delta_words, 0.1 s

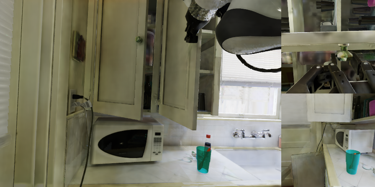R 174 -241 534, 9 2 100, -1 100 -2, 29. Camera 476, 0 0 100, 100 -5 0

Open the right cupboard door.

R left 34 up 4 near 6 tipaway 1 cw 2 tipright 1 close 29
